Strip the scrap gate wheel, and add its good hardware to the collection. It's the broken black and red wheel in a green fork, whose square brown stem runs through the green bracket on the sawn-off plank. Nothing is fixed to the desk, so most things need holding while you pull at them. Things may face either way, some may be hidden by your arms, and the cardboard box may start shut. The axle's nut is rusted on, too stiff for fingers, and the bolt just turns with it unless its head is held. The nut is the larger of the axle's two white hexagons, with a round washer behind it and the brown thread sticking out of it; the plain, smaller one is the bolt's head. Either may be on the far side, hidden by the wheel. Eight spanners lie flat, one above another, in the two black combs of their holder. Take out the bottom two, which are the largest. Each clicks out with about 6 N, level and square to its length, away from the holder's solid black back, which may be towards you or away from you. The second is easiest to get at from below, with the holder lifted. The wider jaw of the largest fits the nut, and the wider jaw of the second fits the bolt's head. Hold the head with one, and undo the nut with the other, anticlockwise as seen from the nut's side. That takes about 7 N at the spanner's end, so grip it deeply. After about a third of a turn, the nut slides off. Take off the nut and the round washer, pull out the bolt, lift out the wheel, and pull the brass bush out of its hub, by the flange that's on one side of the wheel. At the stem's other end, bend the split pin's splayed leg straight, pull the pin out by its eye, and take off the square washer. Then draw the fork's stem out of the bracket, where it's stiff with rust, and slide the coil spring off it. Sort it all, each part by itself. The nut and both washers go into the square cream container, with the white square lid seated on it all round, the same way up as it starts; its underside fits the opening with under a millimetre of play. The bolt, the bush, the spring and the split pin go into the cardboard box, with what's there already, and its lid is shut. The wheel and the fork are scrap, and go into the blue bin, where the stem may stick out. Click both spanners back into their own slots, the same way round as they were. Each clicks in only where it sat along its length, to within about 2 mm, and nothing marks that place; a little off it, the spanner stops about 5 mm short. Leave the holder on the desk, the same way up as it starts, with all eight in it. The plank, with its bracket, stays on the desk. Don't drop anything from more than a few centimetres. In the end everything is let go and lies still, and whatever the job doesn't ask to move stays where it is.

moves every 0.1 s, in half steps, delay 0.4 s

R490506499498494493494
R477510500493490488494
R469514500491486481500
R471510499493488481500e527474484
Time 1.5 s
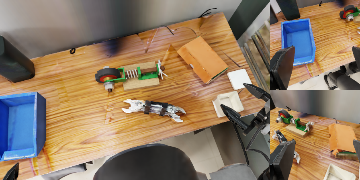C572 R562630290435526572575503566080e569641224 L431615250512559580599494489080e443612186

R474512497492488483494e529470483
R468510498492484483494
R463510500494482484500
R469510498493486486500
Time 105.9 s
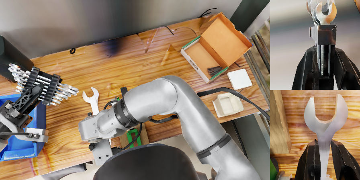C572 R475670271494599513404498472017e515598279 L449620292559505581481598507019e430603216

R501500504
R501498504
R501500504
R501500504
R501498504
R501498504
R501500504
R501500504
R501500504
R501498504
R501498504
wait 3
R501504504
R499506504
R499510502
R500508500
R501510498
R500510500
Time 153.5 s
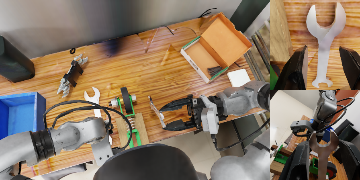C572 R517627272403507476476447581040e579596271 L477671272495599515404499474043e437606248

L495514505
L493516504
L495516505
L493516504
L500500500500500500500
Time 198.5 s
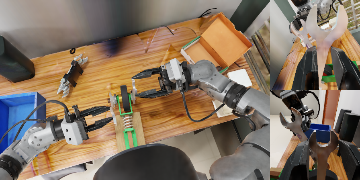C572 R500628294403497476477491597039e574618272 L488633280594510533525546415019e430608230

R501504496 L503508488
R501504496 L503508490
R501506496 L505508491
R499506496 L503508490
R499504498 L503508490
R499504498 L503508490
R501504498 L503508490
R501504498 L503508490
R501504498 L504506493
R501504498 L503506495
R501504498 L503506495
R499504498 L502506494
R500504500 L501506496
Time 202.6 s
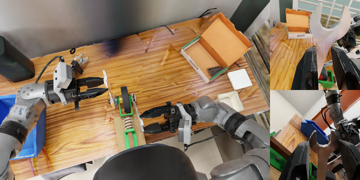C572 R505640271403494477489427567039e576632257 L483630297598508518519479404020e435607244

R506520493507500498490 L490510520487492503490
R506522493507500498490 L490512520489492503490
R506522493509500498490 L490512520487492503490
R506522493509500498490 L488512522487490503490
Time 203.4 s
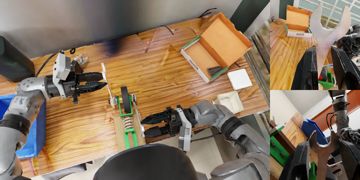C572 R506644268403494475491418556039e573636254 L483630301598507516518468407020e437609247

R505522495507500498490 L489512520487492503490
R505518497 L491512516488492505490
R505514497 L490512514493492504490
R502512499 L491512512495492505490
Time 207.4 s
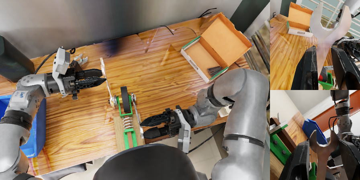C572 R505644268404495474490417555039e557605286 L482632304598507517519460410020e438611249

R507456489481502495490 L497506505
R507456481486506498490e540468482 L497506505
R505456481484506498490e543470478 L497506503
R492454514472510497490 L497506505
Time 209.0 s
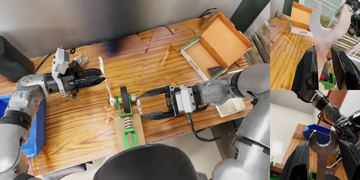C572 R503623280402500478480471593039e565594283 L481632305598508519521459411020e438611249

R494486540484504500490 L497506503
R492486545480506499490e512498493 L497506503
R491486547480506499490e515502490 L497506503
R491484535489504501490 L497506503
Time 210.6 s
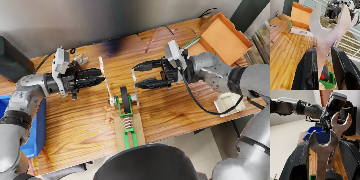C572 R500622299402499481481520596039e568596281 L481632305598508519521459411020e438611249

R492482531499506504490 L497506503
R492482529499506502490 L497506503
R494484529499506502490 L497506503
R494486529499506502490 L497506503
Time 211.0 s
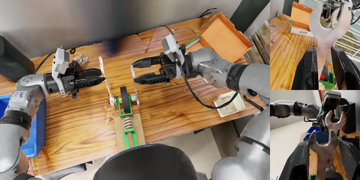C572 R499622302402500481482528594039e568598281 L481632305598508519521459411020e438611249

R494486529499506504490 L497506503
R494484529499506504490 L497506503
R494482529499506504490 L497506503
R495482528499506502490 L497506503
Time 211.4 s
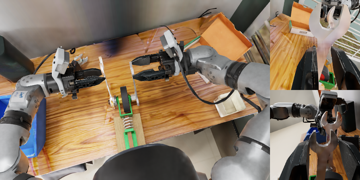C572 R499623304402500481482532593039e568600281 L481632305598508519521459411020e438611249

R495484528499506502490 L497506503
R495484528499506502490e500518500 L497506503
R495484528501506504490e500520500 L497506503
R496480524505506503490 L497506503
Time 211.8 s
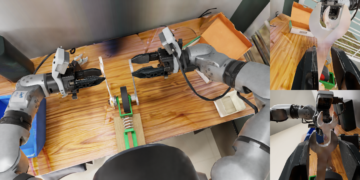C572 R498623306402500481482537591039e568602282 L481632305598508519521459411020e438611249

R494476521509506505490 L497506503
R497480518507506504490 L497506503
R497482518507506504490 L497506503
R498482516507506504490 L497506503
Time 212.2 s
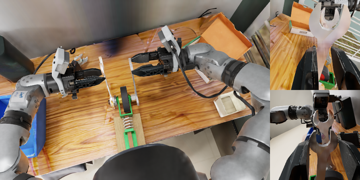C572 R498624308402500481483541589039e568604281 L481632305598508519521459411020e438611249

R498482516507506504490 L497506503
R498482516507506504490 L497506503
R497482518508506502490 L497506503
R499482518508506502490 L497506503
R498486514508504502490 L497506503
R499486512507504504490 L497504503
R499484512507504504490 L497506503
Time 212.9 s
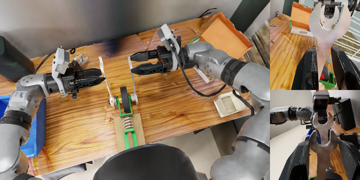C572 R498624308402500482483541590039e567604281 L481632305598508519521459411020e438611249

R499484512507502504490 L497506503
R499486510505502503490 L497504503
R499488512506504502490 L497506503
R497488510 L497506503
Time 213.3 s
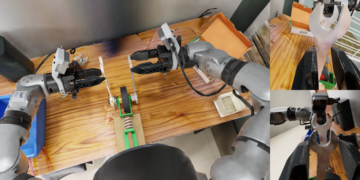C572 R498623309402500482484540590039e567604281 L481632305598508519521459411020e438611249

R497488510 L497504503
R497488510 L497506503
R497486510 L497506503
R498486508 L497504503
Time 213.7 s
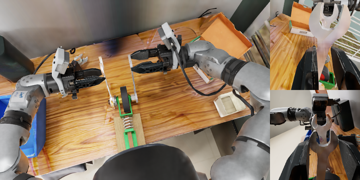C572 R498623309402499483484540590039e567604281 L481632305598508519521459411020e438611249

R498486508 L499506504
R498486508 L497506503
R499486510505502503490 L497504503
R499486510505502503490 L497504503
R499488510 L499506504
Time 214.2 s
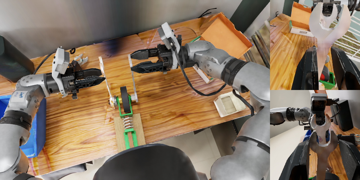C572 R498623309401500483484540590039e567604281 L481632305598508519521459411020e438611249

R498488508 L499504504
R498488508 L497504503
R497490505 L497504503
R496488507 L497504503
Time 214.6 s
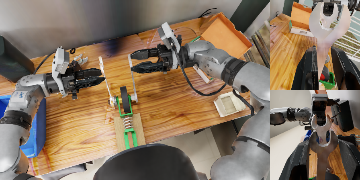C572 R498623309401499483484540590039e567604281 L481632305598508519521459411020e438611249

R495490503505502503490 L497504503
R496494501510502503490 L499504504
R494494498510502503490 L497504503
R497496497510504503490 L497504503
R497498497509504505490e511518490 L497504503
R499498498509504505490e511522490 L497504503
R496490501507502504490 L499504504
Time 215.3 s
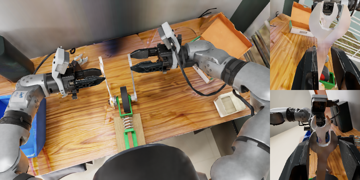C572 R497623309401499483484537591039e568605281 L481632305598508519521459411020e438611249

R493486502 L499504504
R495490503 L497504503
R497492503 L497504503
R497492503 L499504504
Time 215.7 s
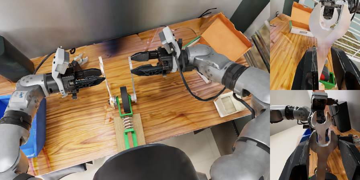C572 R498624308401499485486535593039e569607280 L481632305598508519521459411020e438611249

R497492503 L499504504
R497494503 L497504503
R497494503 L497504503
R497494503 L499504504
R497494503 L499504504
R497494503 L497504503
R497494503 L499504504
R497496503 L497504503
R497494503 L499504504
R499496502 L499504504
R499496502 L499504504
R499496504 L497504503
R499496504 L497504503
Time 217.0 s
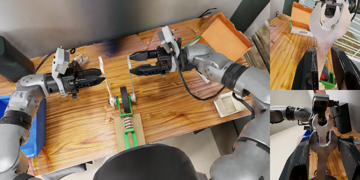C572 R497623308401499485485534593039e569607280 L481632305598508519521459411020e438611249

R499496504 L499504504
R499496502 L499504504
R499496504 L499504504
R499496504 L497504503
R501496504 L497504503
R499496502 L499504504
R499496502 L497504503
R498498506 L497504503
R497500510 L499504504
R497500510 L497504503
R499500510 L499504504
R500498506 L499504504
R499498504e501510498 L497504503
R499504502e501514496 L499504504
R499508502 L497504503
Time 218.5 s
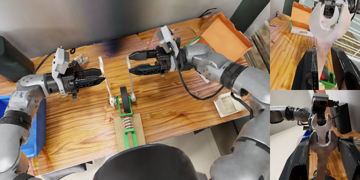C572 R497624308401498485485534593039e569608280 L481632305598508519521459411020e438611249

R499506504 L497504503
R499508504 L499504504
R501510502 L497504503
R501510502 L499504504
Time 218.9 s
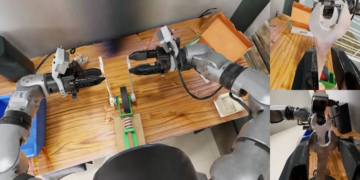C572 R497624308401498484485533593039e568609280 L481632305598508519521459411020e438611249

R501508502 L499504504
R499510502 L499504504
R501512502e502520494 L497504503
R501510502e502518494 L497504503
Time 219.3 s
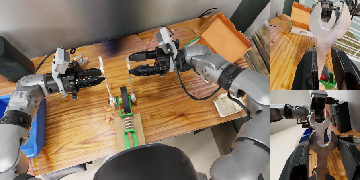C572 R496626309401498484485534593039e568611280 L481632305598508519521459411020e438611249

R501506502 L499504504
R501502504 L499504504
R501506504 L499504504
R501506502 L497504503
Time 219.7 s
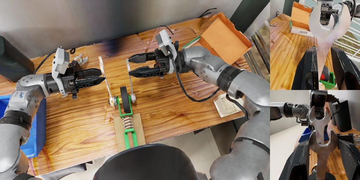C572 R497628308401498484485534593039e568612280 L481632305598508519521459411020e438611249

R501508502 L497504503
R501508502 L499504504
R501510502 L499504504
R501508502 L499504504
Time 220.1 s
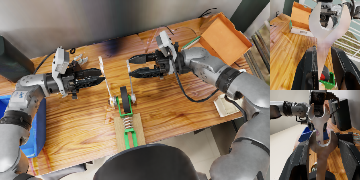C572 R497629308401498484484534593039e568614279 L481632305598508519521459411020e438611249

R501506502 L499504504
R501506502 L499504504
R501506502 L497504503
R501506502 L499504504
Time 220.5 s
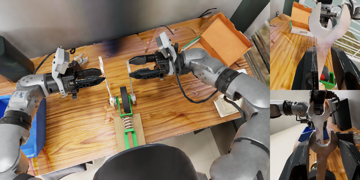C572 R497630308401498484484533593039e567615279 L481632305598508519521459411020e438611249

R501506504 L499504504
R499506502 L499504504
R499506502 L497504503
R499506502 L497504503
R501506504 L499504504
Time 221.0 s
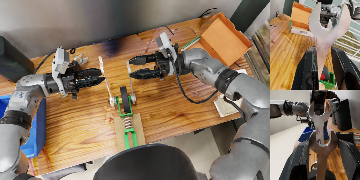C572 R497630308401497484484533593039e567615279 L481632305598508519521459411020e438611249

R501506502 L499504504
R499506502 L499504504
R499506502 L499504504
R501506502 L497504503
R501506504 L499504504
R501506504 L499504504
R501506502 L497504503
R499506502 L497504503
R499506502 L499504504
R501506504 L499504504
R501506504 L499504504
R501506504 L497504503
R499506502 L499504504
R499506502 L499504504
R501506502 L499504504
R501506504 L499504504
R504502493511502499490 L499504504
R505498481520502501490 L498504506
R507496473530504504490 L498506508496498501490
R508498471530504504490 L498506508494498500490
R508500471531504502490 L498506508493498502490
R508502471531502502490 L498506508493496502490
R506504479523502500490 L498506508493496502490
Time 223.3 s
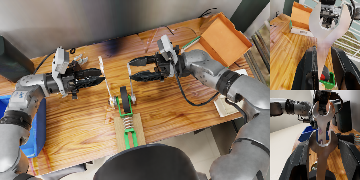C572 R497629306402497483483526595039e569615278 L481632305598508519521459411019e438611249

R506504477522502502490 L497506510493496502490
R508506471522500502490 L497506510491496502490
R508506463528500503490 L495508511491496502490
R506506469521498499490 L495506509491496502490
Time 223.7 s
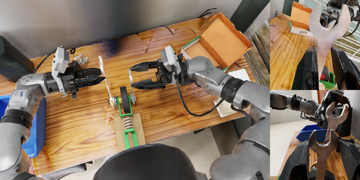C572 R498628300401496484484510598039e572615276 L481632305598508519520459411019e439611250

R507508467521496499490 L495508511491494502490
R508510463523496500490 L495508511491494502490e504510501
R508512455526496503490 L493508512491494502490e503510503
R506512462520494501490 L493506511493494502490
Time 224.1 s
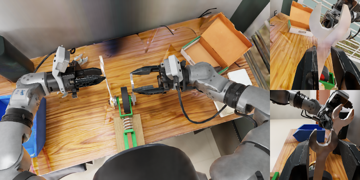C572 R499628297401496487487497599039e574615274 L481632305598508517519458411019e439612250

R506514462521494499490 L493508512493494504490
R507518458523494500490 L493508512493494502490
R506520454527494501490 L492508514493492502490
R506518462519494499490 L493508512495492505490
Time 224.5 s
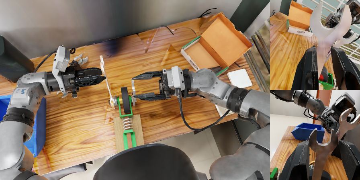C572 R500629293401495487488483598039e576616272 L481632305598507516518455412020e440613251

R506522462517494498490 L492508514495492505490
R506526460519494499490 L492508514493492504490
R508528456525494500490 L492508514493492504490
R506526462517494498490 L492508514493492504490
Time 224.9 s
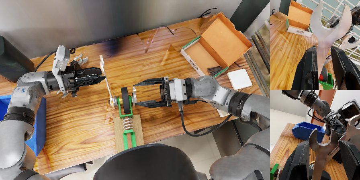C572 R501629288401495486489469595039e577617270 L481633305599506516517454413020e440613251

R505530464518494496490 L492508514493492504490
R506534462519496497490 L492508514493494504490
R507538458523496498490 L492508514493494504490
R505536464518496494490 L493508512495492505490
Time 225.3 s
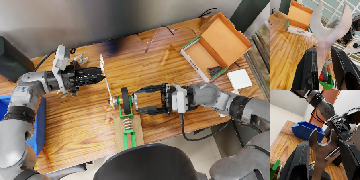C572 R502631284401493486490457590039e578619269 L481633306599506516517453413020e441613252

R505538466516494494490 L493508512495492505490
R504540468516496494490 L493508511495492505490
R507542467518496494490 L493508512495492505490
R506544469519496493490 L493508511497492505490
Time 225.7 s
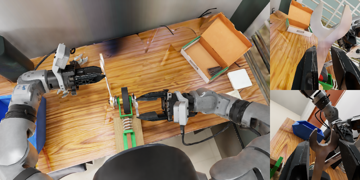C572 R502633279401492485492445583039e578621267 L481633306599506515516451414020e442613253

R505544472517496492490 L493508512497492505490
R505544474515498492490 L493508512497492505490
R506542477513498491490 L493508512497492505490
R506542479511498490490 L493508512497492505490
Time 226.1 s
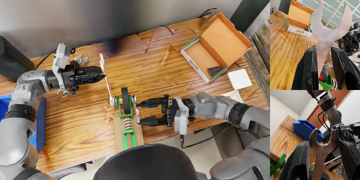C572 R503635276402491484493435576039e578623265 L481633306599506515516451414020e442613253

R505540481508498492490 L493508511497492505490
R505540483508500492490 L493508512497492505490
R505538483506500491490 L493508512497492505490
R504538485505500489490e502502494 L493510512495492505490
